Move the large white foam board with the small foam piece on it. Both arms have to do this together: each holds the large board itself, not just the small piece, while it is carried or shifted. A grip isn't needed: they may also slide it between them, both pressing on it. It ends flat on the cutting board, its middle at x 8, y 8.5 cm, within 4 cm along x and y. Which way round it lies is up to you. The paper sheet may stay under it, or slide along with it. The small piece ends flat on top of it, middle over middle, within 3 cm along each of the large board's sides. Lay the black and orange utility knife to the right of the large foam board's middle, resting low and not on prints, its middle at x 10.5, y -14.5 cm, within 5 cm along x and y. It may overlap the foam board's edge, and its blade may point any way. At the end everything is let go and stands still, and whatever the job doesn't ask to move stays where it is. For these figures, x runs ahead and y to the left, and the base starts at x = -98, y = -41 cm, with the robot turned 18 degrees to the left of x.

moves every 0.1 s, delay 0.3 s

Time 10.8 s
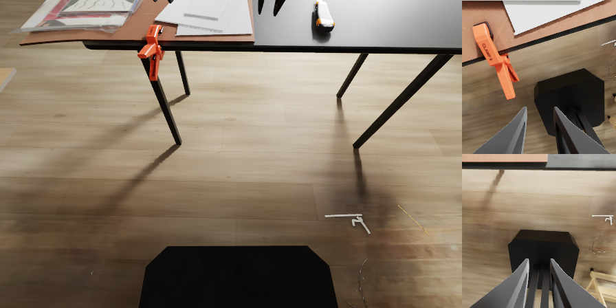C560 R516551350489599501599511501024e581495308 L468553364505600498596495471030e421493301

B523503500
B523503500
B522503500
B522503500
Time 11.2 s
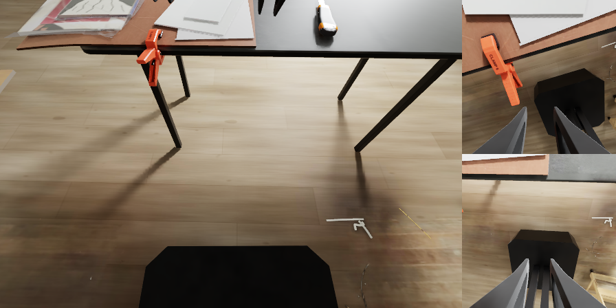C560 R516551350489599501599511501024e581495308 L468553364505600498596495471030e421493301

B522503500
B522503500
B523503500
B523504500
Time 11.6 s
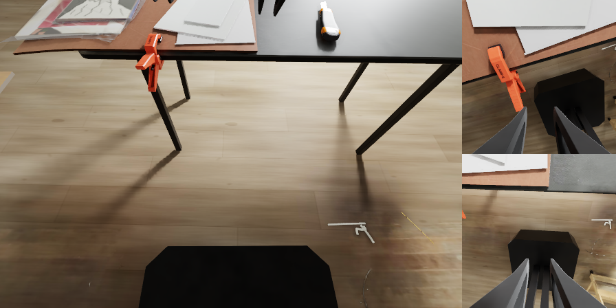C560 R516551350489599501599511501024e581495308 L468553364505600498596495471030e421493301

B523504500
B523504500
B523503500
B523503500
